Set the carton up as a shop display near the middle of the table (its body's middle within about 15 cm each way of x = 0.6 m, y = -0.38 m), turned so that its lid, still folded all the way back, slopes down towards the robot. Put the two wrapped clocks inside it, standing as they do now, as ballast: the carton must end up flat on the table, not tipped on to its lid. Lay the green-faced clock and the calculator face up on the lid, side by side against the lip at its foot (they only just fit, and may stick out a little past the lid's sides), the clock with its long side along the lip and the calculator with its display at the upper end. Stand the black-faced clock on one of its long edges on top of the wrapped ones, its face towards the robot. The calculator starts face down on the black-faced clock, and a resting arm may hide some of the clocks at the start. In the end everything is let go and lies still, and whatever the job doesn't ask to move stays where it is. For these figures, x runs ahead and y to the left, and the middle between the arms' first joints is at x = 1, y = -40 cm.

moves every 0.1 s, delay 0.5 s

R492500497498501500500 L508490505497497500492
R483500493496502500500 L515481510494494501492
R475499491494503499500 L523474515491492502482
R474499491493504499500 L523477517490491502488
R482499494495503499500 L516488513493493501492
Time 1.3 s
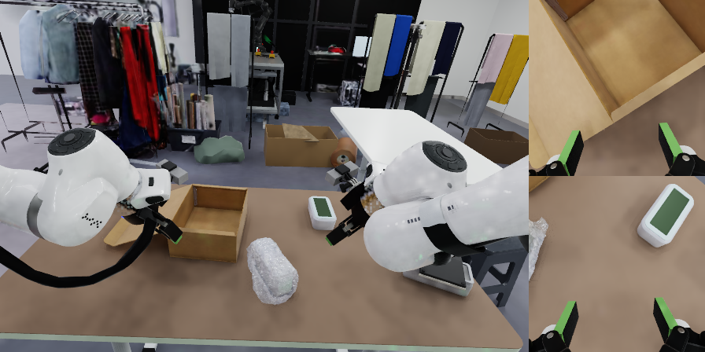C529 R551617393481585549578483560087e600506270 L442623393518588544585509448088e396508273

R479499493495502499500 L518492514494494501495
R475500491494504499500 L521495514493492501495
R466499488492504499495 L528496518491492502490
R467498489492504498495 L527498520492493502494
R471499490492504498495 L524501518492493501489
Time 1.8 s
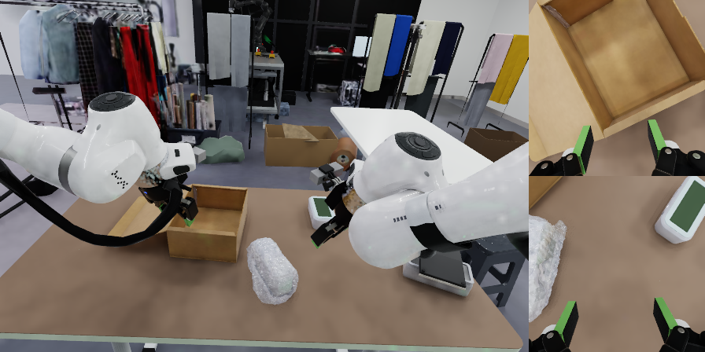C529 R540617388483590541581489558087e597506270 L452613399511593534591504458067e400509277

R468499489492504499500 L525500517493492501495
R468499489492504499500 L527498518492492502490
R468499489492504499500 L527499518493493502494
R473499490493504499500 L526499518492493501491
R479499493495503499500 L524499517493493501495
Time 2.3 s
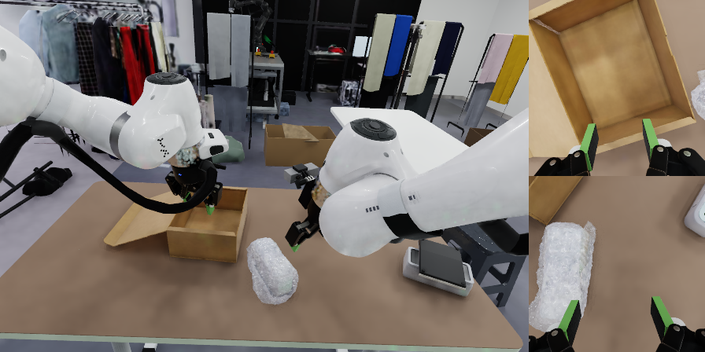C529 R527617383487594531584494554082e593506273 L463612405506597523595501469056e405510290

R489499497 L516499511495496501500
R495499499 L513499509496497501500
L511499507497496501500
L513498509496496500500
L512500508497497500500
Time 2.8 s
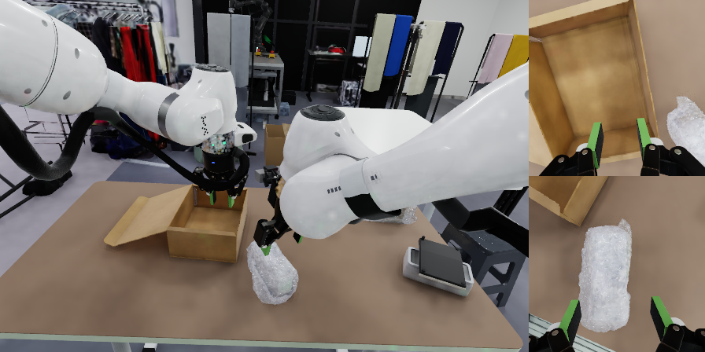C529 R512617377490598519588499548082e590507280 L476612413502599511598500482042e412517306

L505500505
L505499503499499501500
L506499502498498501500
L507499505498498501500
L506500506498498500500
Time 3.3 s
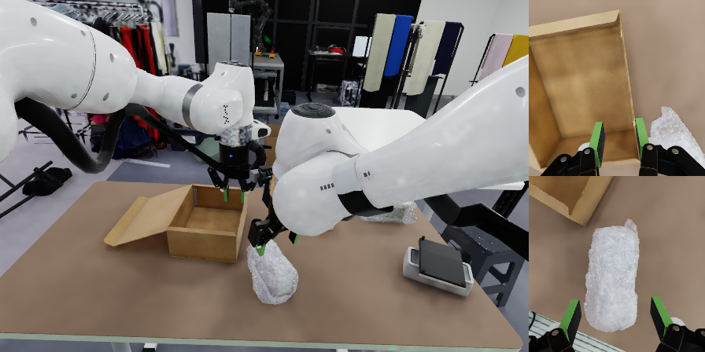C529 R510616376491598518588499548082e589507281 L483612418501600503599499489040e417523316

L506500505
L505499503499499500500
L502499501
hold
hold
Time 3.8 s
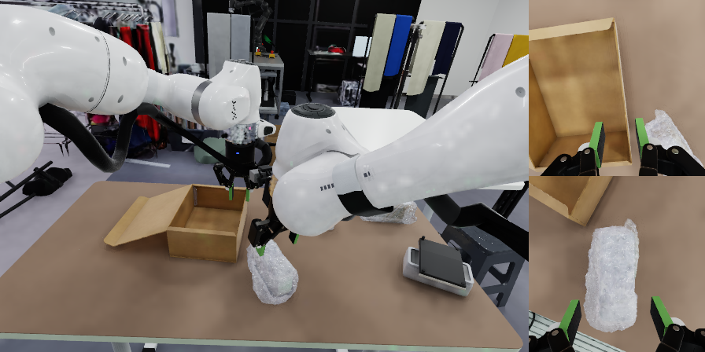C529 R510616376491598518588499548082e589507281 L486612419500600501600500492040e419526320

hold
hold
R501508504
R501516508
R500525511
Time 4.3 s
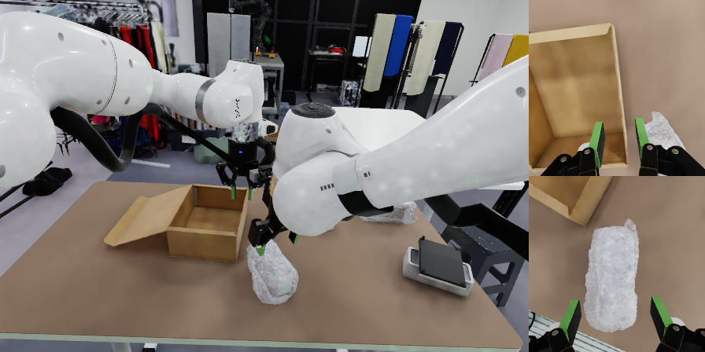C529 R510616376491598518588499548082e589507282 L487612420500600500600500493040e421528322

R498527512
R497525509
R497524507
R498519505
R498515505
R499507503500500500460
R499503502499500500460
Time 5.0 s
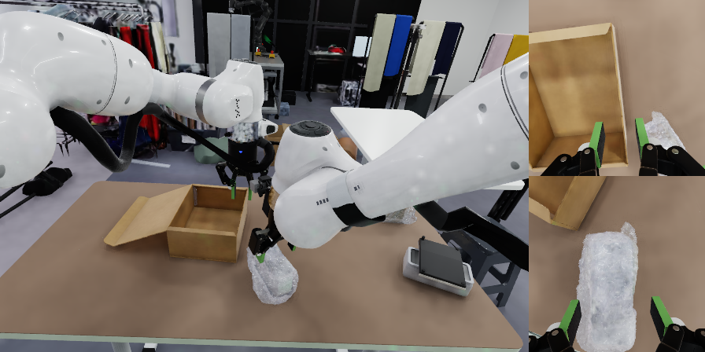C529 R511626380491598518588499548082e587509288 L487612420500600500600500493040e421528321

R499500501499500500460
R500500501500500500460
R500500501500500500460
R500501500500500500460
R500502500500500500460
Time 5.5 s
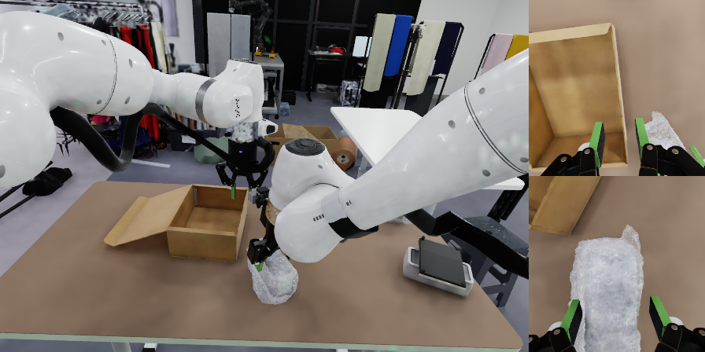C529 R510634382491598518588499548074e585511295 L487612420500600500600500493040e421528321

R500502500500500500460
R500501500500500500460
hold
hold
hold
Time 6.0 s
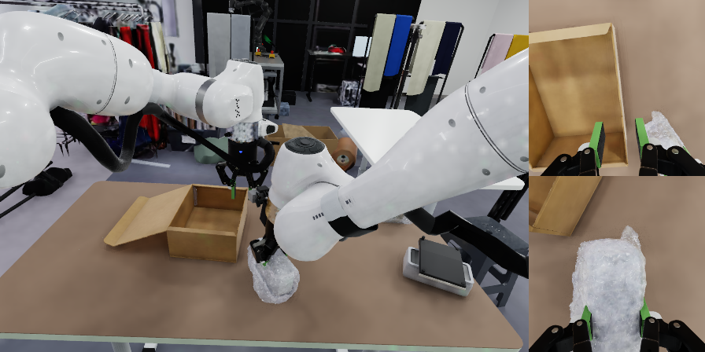C529 R510633382491598518588499547048e585510295 L487612420500600500600500493040e421528321

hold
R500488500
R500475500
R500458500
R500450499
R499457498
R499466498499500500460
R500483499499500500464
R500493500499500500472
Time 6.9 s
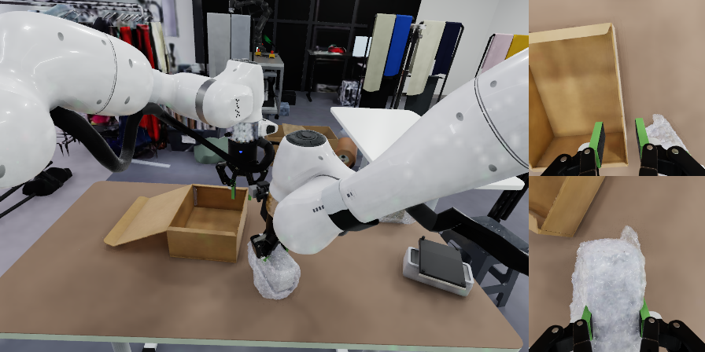C529 R510628382491598518588499547048e586510292 L487612420500600500600500493040e421528321

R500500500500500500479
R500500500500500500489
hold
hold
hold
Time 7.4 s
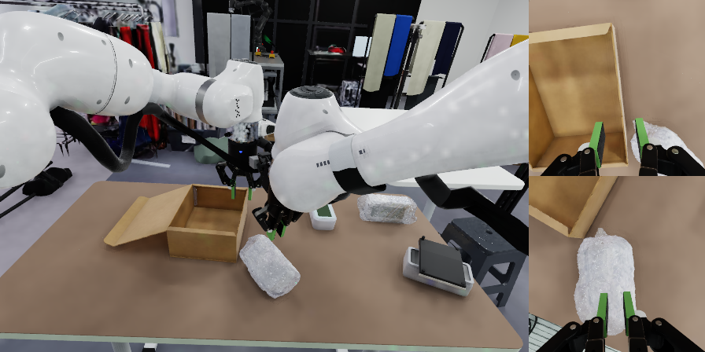C529 R510611382491598518588499547016e588508284 L487612420500600500600500493040e421528321

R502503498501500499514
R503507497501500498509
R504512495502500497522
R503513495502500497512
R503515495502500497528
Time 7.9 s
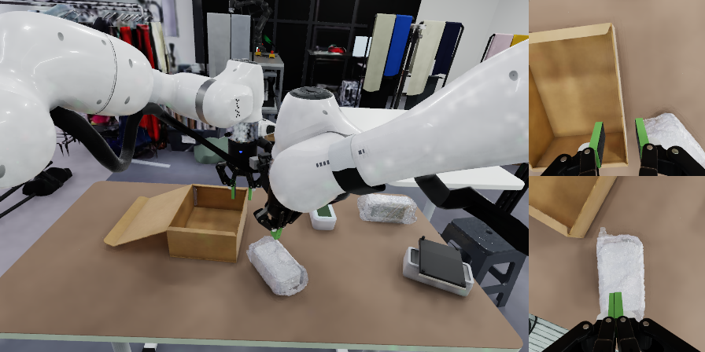C529 R510611382491598518588499547000e588508284 L487612420500600500600500493040e421528321

R503515495502500497517
R503515496503500497529
R503515495503500497522
R504515495503500497528
R504515495502500497518
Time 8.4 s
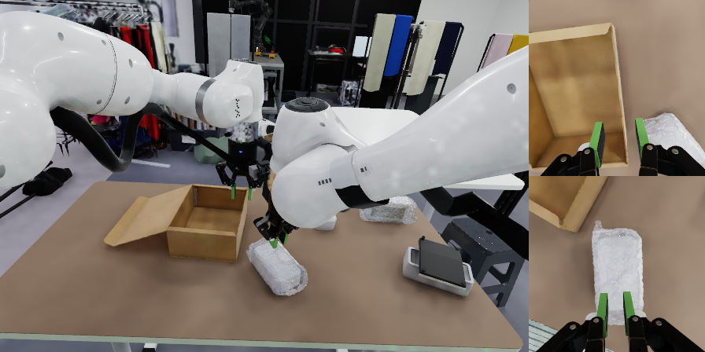C529 R512616380496598520588494548022e588508284 L487612420500600500600500493040e421528321

R503515495502500497530
R503515495502500497523
R502517497502500498518
R501518498501500498508
R500518500
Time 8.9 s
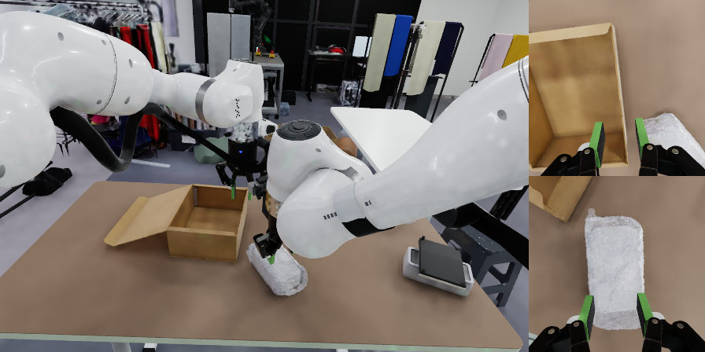C529 R514624377502597524587487548060e587508285 L487612420500600500600500493040e421528321

R500517501
R501511503
R503509503
R503505503500501502500
R502505502499501504500
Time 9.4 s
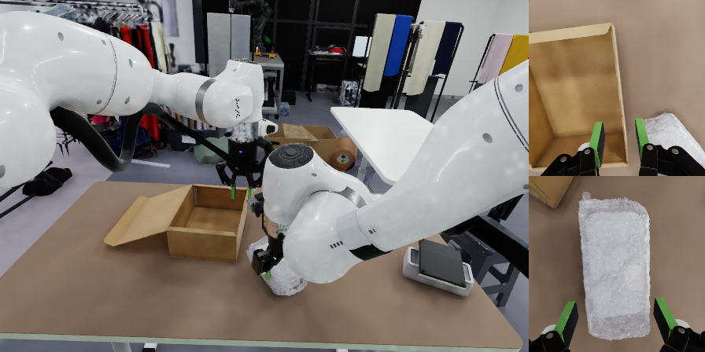C529 R516632375506596526586482548088e586509287 L487612420500600500600500493040e421528321

R501506501497500506500
R500507500496499507500
R499508499496500507500
R498509499496500507500
R498507499497500506500
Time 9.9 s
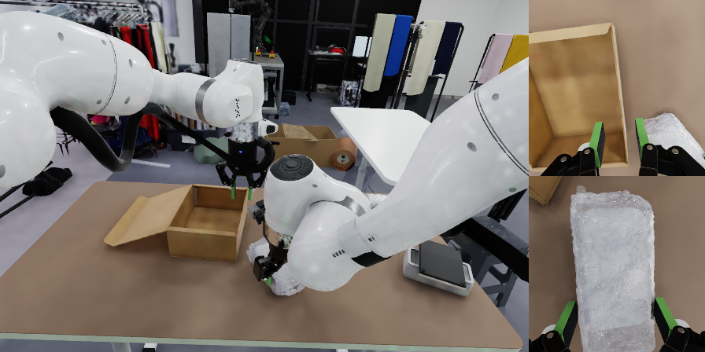C529 R517637376504597525587484547087e585509291 L487612420500600500600500493040e421528321

R498505499498500505500
R499503499499500503460
R499501500499500501460
R499500501500500500460
R499501500500500500460
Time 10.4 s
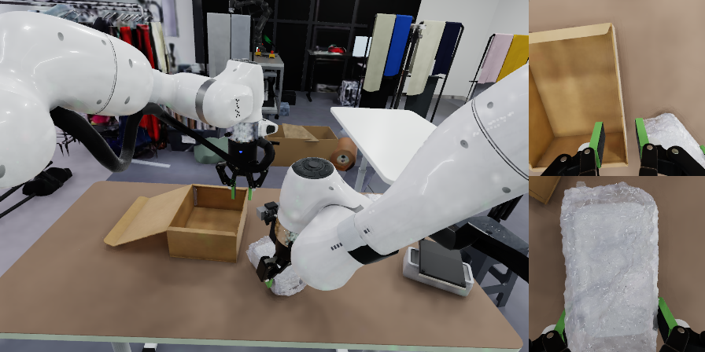C529 R517640376493598519588497547087e586510292 L487612420500600500600500493040e421528321

R499501500500500500460
R499501500500500500460
hold
hold
hold
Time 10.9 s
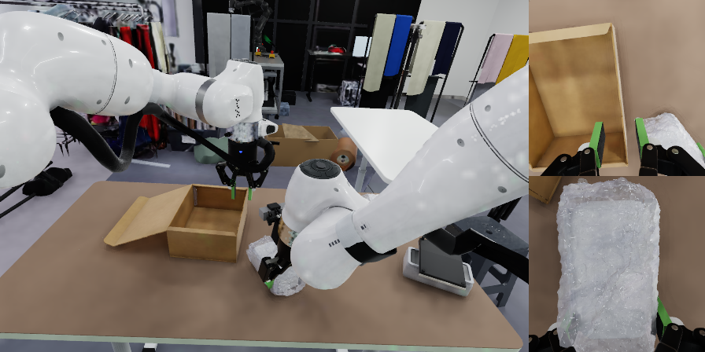C529 R517641375491598518588499548080e586510293 L487612420500600500600500493040e421528321

hold
R499488500
R499476500
R500460500
R502454499
R501460498
R501467498
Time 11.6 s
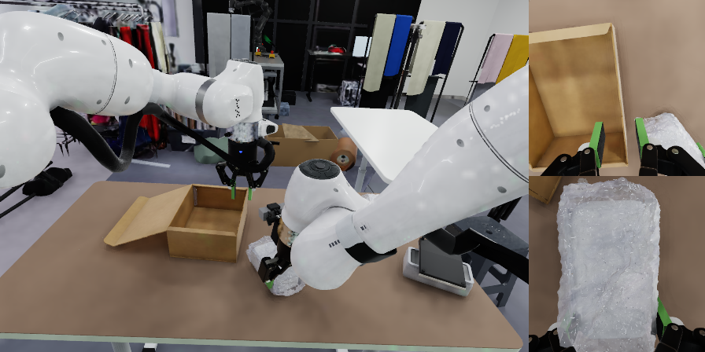C529 R516641376491598518588499547080e586510292 L487612420500600500600500493040e421528321

R501483499
R501493500
hold
hold
R501498500
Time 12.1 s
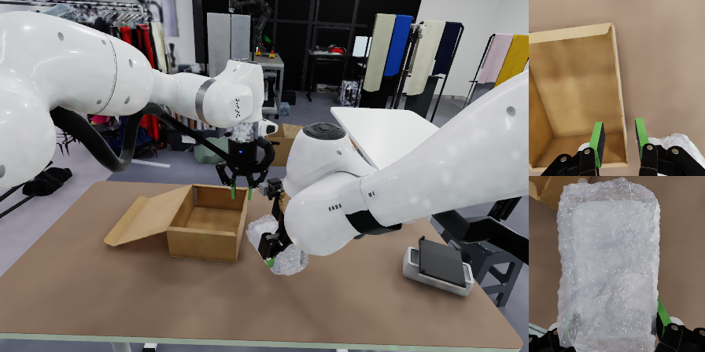C529 R516623376491598519588499547080e589507281 L487612420500600500600500493040e421528321

R501498500
R501498499
hold
hold
hold
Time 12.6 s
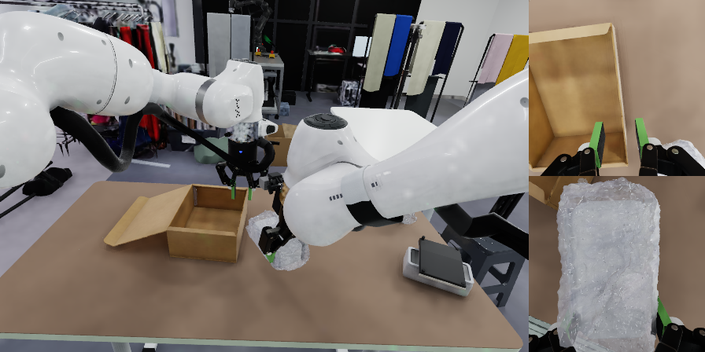C529 R516620376491598518588499547080e589507279 L487612420500600500600500493040e421528321

hold
hold
hold
R502496501504499497490 L500509500
R503493501508497494490 L501518500
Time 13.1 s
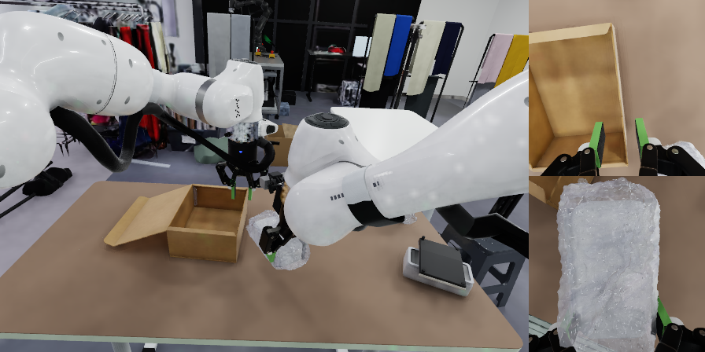C529 R516620375491598518588499548080e590507278 L487612420500600500600500493040e421528322

R505489501513497491490 L501529500
R506488502514497490490 L501531501
R508486504516497489490 L500529501
R507486503516496489490 L501526501
R507486502516496488490 L501521501
R507487502516496488490 L501516501
R507486504516497489490 L500507502500500500460
R507486504516496489490 L500502501500500500460
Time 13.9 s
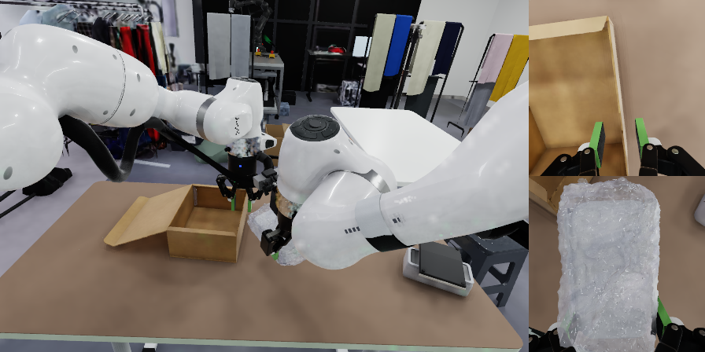C529 R518615376502594535584479551080e590507272 L487623420500600499600500493040e421529323

R507486503516496489490 L501497501500500500464
R505486503516496489490 L500493501500500500475
R506486502516496489490 L500490500500500501486
R506485503516496489490 L500490499
R506485503516496489490 L500494500
